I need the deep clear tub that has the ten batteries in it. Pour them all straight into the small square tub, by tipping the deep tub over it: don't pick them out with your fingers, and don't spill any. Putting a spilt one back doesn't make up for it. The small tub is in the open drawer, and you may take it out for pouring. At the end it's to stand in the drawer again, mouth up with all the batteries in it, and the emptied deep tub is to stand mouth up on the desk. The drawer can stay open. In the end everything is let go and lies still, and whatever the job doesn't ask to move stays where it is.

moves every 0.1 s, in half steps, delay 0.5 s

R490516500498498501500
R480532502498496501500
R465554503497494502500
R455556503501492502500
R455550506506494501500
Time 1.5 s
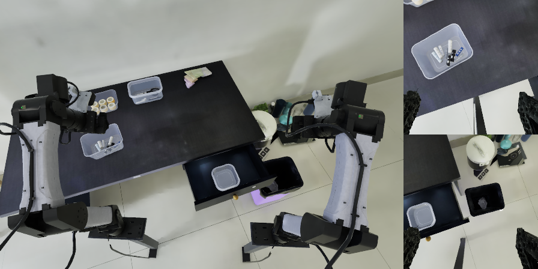C559 R584650345501587550600500498094 L406651352500589546600502496094

R459548508507496503493
R461552511507498503493
R461556514506498501500
R459556512506498501492
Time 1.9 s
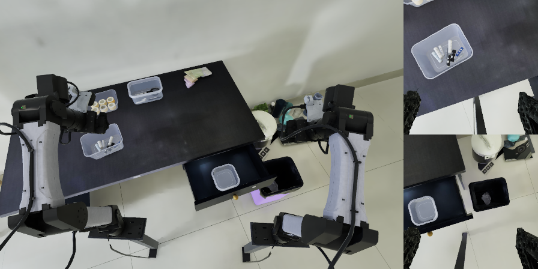C559 R579660345496590543600503504094 L406651352500589546600502496094

R459554515508498501492
R461554514508498501495
R460554517508498501491
R458554518507498503491
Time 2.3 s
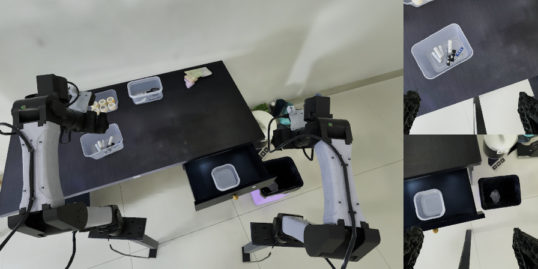C559 R570672344491591540599505510088 L406651352500589546600502496094

R458554518507498503500
R460558519505500504491
R458564520504498502491
R458570520502498503500
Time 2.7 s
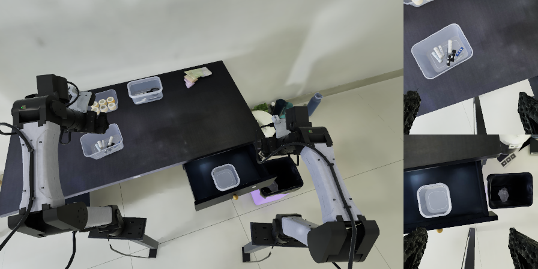C559 R561686344487592536598507517074 L406651352500589546600502496094

R458574520502498503492
R460574519502500503492
R461572521502500503500
R464574521504500505491
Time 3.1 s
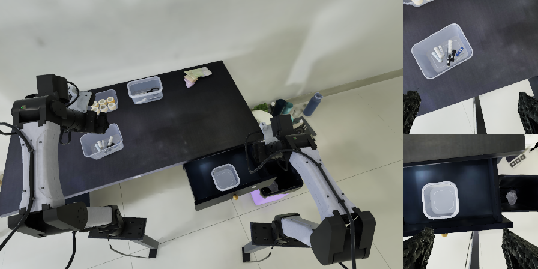C559 R555695344484592535597509521064 L406651352500589546600502496094

R465576520504500505491
R467578519504500505495
R468578518504498505491
R471580518506500505491
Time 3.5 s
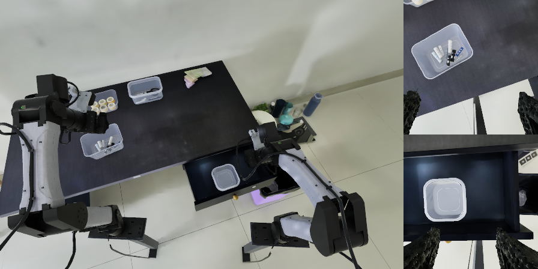C559 R548708344481593531596510526056 L406651352500589546600502496094

R473580517506500505500
R476576518506500505492
R480564520507502507492
R484552519507502507500
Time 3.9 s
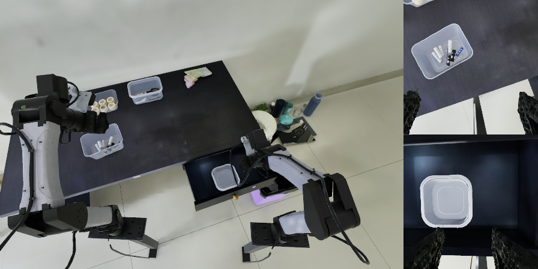C559 R543722345481594529595511528044 L406651352500589546600502496094

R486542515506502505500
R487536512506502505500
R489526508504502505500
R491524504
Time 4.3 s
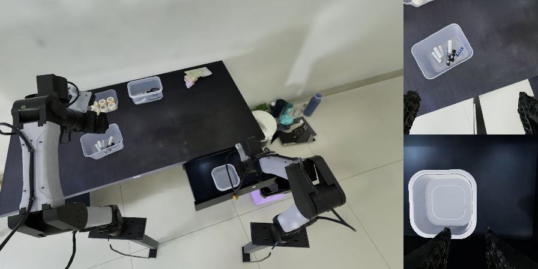C559 R541736345480594527595511530032 L406651352500589546600502496094

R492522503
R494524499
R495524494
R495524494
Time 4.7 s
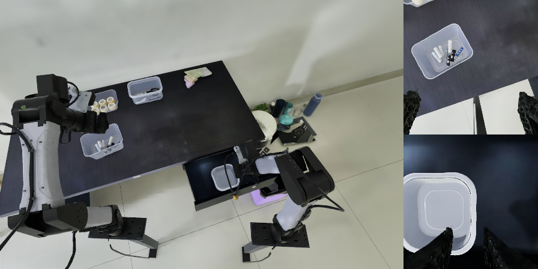C559 R540742347479593530595512530032 L406651352500589546600502496094

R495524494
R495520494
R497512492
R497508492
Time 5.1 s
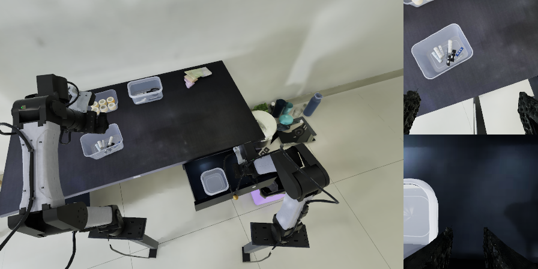C559 R539744348479593531595512530032 L406651352500589546600502496094

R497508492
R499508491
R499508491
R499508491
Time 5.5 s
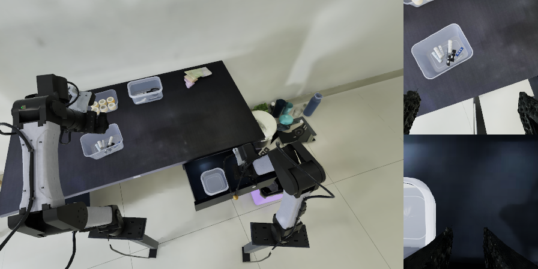C559 R539747348479593531595512530032 L406651352500589546600502496094

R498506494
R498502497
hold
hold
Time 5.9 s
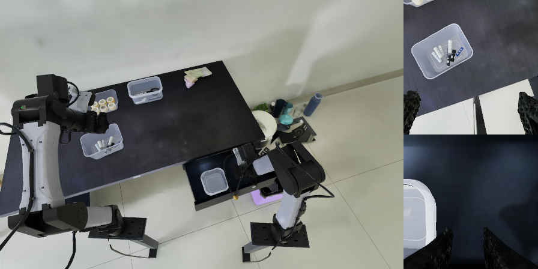C559 R539747347479593531595512529032 L406651352500589546600502496094

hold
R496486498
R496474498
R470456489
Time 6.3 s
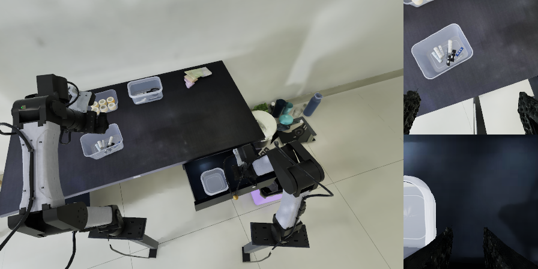C559 R539747347479593530595513529032 L406651352500589546600502496094

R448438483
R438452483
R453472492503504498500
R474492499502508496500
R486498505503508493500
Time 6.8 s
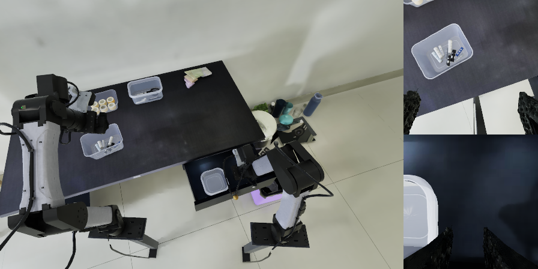C559 R538747346478593529595513529032 L406651352500589546600502496094

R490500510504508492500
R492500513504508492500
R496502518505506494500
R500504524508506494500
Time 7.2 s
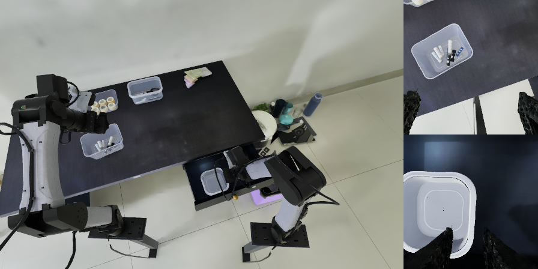C559 R527743341473592528593517533032 L406651352500589546600502496094

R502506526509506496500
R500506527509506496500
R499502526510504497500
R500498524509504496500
